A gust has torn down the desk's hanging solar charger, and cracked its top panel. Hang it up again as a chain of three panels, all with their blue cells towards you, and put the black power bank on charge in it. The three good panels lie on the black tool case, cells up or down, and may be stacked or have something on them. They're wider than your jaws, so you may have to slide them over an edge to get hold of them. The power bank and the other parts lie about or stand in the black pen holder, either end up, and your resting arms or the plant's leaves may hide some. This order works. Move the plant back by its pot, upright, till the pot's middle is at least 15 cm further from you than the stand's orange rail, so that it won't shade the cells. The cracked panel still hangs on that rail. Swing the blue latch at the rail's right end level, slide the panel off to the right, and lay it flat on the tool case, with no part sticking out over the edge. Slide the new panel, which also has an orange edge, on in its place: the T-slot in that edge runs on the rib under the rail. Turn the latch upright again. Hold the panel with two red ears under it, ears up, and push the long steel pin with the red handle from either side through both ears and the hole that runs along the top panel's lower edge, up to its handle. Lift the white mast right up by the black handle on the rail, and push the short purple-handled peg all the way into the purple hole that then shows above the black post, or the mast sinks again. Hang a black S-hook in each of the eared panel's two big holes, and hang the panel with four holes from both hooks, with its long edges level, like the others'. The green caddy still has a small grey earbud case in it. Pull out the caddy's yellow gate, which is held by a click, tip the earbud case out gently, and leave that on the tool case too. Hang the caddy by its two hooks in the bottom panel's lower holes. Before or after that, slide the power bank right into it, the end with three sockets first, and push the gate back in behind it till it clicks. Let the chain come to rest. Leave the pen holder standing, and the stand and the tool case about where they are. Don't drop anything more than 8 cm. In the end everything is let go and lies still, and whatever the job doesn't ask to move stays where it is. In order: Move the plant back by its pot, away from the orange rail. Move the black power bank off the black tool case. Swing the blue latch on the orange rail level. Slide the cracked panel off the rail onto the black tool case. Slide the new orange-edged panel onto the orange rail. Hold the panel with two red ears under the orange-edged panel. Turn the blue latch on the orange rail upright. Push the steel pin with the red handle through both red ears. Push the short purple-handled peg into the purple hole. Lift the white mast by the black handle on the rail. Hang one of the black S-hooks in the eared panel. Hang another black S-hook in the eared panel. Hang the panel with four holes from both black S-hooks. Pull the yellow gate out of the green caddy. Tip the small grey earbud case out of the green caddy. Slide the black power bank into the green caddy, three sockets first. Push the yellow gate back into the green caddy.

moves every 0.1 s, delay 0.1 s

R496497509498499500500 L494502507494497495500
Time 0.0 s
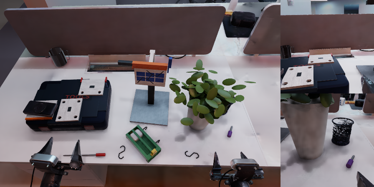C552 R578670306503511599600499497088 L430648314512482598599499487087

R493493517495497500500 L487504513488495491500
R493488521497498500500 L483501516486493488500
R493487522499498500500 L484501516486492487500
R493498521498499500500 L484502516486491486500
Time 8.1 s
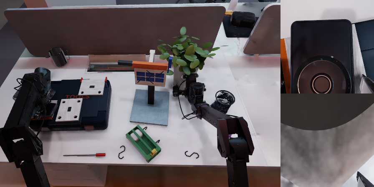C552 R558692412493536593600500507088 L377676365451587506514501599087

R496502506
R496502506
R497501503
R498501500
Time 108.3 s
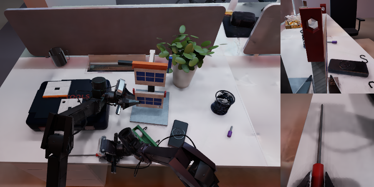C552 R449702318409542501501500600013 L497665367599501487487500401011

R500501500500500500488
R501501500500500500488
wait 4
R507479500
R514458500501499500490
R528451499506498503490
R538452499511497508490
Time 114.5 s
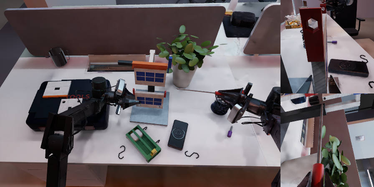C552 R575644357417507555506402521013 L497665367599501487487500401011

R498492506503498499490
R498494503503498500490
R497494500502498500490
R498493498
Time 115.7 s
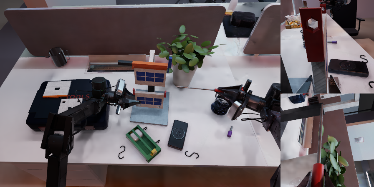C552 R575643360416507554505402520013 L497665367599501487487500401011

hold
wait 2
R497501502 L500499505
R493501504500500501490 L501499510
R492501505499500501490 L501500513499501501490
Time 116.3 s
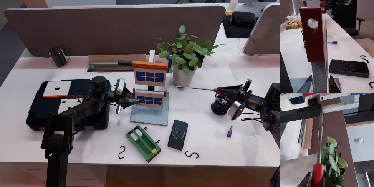C552 R574642359415506553505402519013 L497664368599501487487501401011

R493503506 L500503513497501501490
R495504506 L500502510497501501490
R496504506 L500500507
R496503505498501500490 L499498503
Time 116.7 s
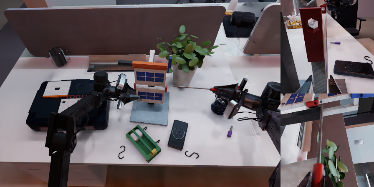C552 R571642360415506552505402519013 L498662373599502486486500401011

R497503504 L499497500
R498504504 L499497499
R498504504 L499495499
R497503504 L499493500
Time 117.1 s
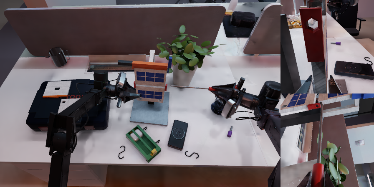C552 R569642361414506551505402520013 L498661374599503486486498401011

R498503504 L499492499
R499503503 L499494499
R501503503 L499496499
R501503503 L499497499
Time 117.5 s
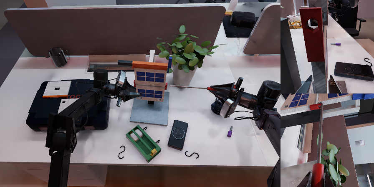C552 R568642361414506551505402520013 L498660374599503486486498401011

R501503502 L499497499
R501503502 L499498499
R501503502 L499497499
R501502501 L499498499
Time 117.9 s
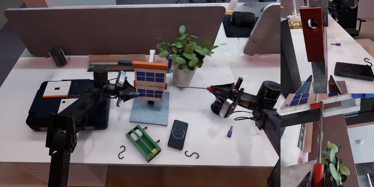C552 R568642362415507552505402521013 L498660374599503486486498401011

L499498499
hold
hold
hold
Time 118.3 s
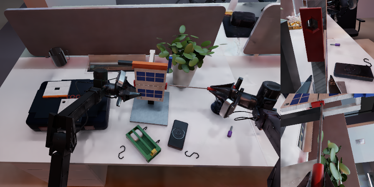C552 R568643362415507552505402521013 L498659374599502486486498401011

hold
R500500501 L500500499
R499500501
hold
R499500501 L500501498
L500501498
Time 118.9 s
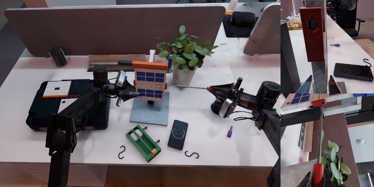C552 R568643362415507553505402521013 L498659373599502485485499401011

R499500501
R497500501
R496500501
R496500500
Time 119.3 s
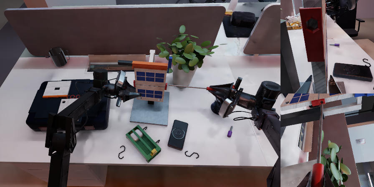C552 R568643362415507553505402521013 L498659373599502485485498401011

R497500500
R497500500
R496500500
R496499500
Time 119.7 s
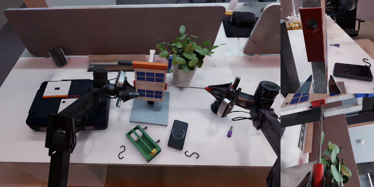C552 R566643362415507553505402521013 L498659373599502485485499401011

R496499500
R495499500
R493498500
R493498500
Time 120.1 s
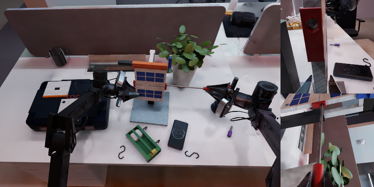C552 R565644363415507552505402521013 L498659373599502486486499401011

R493498501
R493498501
R494498500
R494498500
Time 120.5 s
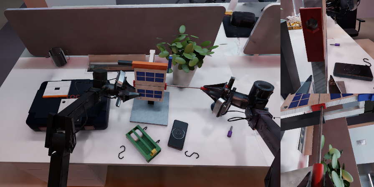C552 R562644363415507552505402521013 L498659373599502486486499401011

R493498500
R493498500
R494498500
R493498500
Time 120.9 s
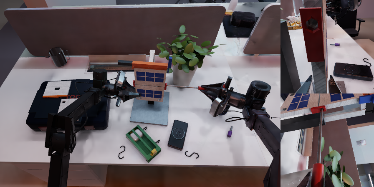C552 R560644364415507552505402522013 L498659373599502486486499401011

R494498500
R493498501
R493498500
R493498500
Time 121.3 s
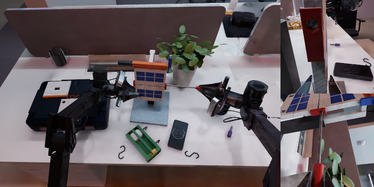C552 R557644364415507552505402522013 L498659373599502486486499401011

R494498500
R493498500
R494498500
R494498500
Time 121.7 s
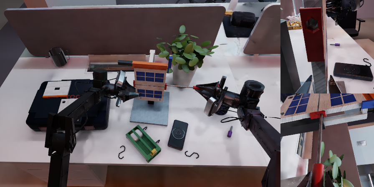C552 R555644364415507552505402522013 L498659373599502486486499401011

R493498501
R493498501
R493498500
R494498501
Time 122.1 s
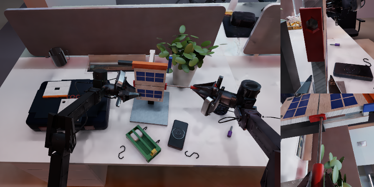C552 R552643365415507552505402522013 L498659373599502486486499401011

R494498500
R494498500
R493498501
R494498501
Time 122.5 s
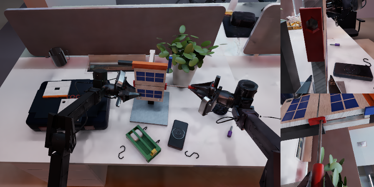C552 R550643365415507552505402522013 L498659373599502486486499401011

R494498500
R494498501
R493498501
R493498501
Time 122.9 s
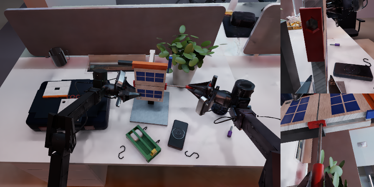C552 R547643365415507552505402522013 L498659373599502486486499401011

R493498501
R494498501
R494498501
R494498501
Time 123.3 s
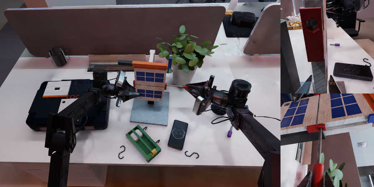C552 R545643366415507552505402522013 L498659373599502486486499401011

R494498501
R494498501
R493498502
R493498502
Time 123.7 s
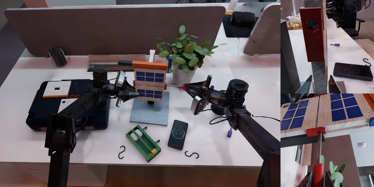C552 R542643366415507552505402522013 L498659373599502486486499401011

R493498502
R493498502
R494498502
R494498502
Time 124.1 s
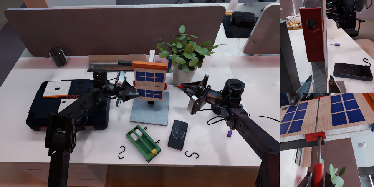C552 R539643366415508552505403522013 L498659373599502486486499401011

R494498502
R494498501
R494498502
R493498502
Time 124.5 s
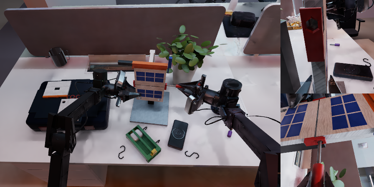C552 R537643367415508552505403522013 L498659373599502486486499401011

R493498502
R493498502
R493498502
R494498502
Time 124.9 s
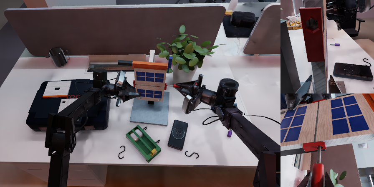C552 R535643367415508552505403522013 L498659373599502486486499401011

R494498502
R493498502
R493498501
R494498501
